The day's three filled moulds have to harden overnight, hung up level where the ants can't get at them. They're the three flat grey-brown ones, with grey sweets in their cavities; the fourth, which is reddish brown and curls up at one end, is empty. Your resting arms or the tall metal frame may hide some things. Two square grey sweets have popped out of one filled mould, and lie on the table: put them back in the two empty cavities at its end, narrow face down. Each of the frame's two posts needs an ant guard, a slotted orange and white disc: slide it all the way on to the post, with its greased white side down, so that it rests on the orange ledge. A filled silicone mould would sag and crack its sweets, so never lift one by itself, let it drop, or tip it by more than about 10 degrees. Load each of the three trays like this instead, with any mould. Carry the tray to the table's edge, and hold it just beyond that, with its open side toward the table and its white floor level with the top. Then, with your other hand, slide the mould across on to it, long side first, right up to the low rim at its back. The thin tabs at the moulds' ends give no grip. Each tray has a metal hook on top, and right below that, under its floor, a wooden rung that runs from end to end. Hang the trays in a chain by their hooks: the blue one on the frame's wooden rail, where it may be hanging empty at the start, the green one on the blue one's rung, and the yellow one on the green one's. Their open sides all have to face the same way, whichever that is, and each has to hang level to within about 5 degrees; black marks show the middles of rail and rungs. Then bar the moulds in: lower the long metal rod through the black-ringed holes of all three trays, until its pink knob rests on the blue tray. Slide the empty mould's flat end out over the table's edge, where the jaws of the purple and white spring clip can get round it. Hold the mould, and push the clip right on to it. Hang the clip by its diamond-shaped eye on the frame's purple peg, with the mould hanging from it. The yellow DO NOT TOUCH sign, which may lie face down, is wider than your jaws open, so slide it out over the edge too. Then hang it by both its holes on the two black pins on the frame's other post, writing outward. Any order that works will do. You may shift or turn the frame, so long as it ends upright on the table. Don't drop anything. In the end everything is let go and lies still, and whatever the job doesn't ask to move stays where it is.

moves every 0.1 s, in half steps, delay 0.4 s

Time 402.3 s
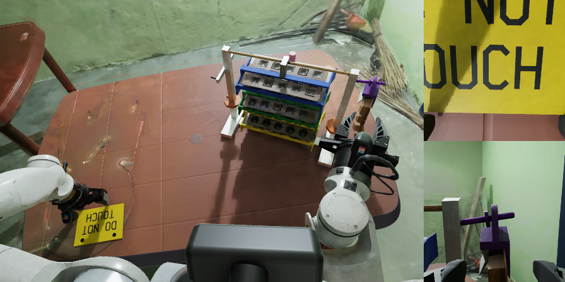C555 R565638352543505590590500457045e543674227 L375711340499599510401500487082e381590279

hold
hold
L500502500
hold
L500502500
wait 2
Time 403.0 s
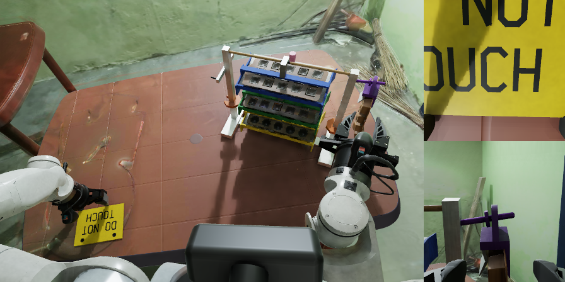C555 R565638352543505590590500457045e543674227 L375712340499599510401500487082e381590279

hold
hold
L500502500
hold
